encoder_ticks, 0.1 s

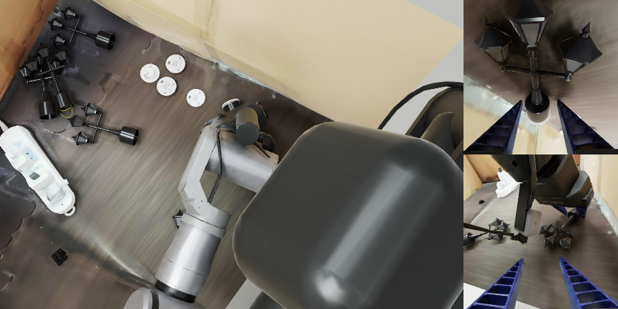R joints 64 -15 18 -121 51 -22 -38, 137 -142 67, 85 32 -43, 27 -95 -17, 53. L joints -44 2 -62 -83 19 68 -141, 300 -181 19, 24 -36 -90, 49 85 -21, 53. Camera 138 43 1121, 10 -14 -98, -80 -60 0
2779,1879,2254,672,2633,1801,1618,53,1545,2067,1342,1106,2270,2822,446,53

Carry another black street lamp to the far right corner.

2779,1879,2254,672,2633,1801,1618,53,1544,2064,1341,1112,2271,2817,448,53
